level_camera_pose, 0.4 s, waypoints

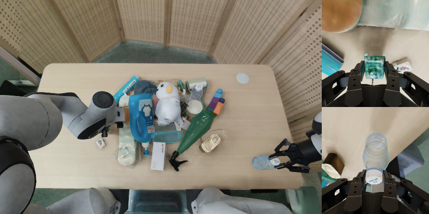R 458 739 56, -49 84 -22, 50 6 -86, 30. L -285 855 224, -28 96 -5, 15 -1 -99, 35. Camera 905, 0 93 37, 100 0 0
R615685264451584478550506414030 L429714306472596495515499401035

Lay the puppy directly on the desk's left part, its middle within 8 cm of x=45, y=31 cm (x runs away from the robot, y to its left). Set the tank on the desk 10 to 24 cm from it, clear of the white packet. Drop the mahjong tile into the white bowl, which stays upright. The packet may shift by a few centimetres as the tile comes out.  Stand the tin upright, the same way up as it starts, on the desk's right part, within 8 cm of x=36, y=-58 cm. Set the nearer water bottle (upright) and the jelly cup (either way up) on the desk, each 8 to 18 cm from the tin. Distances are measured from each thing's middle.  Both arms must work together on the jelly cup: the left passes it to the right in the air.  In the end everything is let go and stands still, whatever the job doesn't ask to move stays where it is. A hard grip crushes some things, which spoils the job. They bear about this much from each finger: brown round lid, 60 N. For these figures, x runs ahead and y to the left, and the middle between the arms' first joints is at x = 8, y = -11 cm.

R620693262452583471551500414000 L428719309473596496515500401000
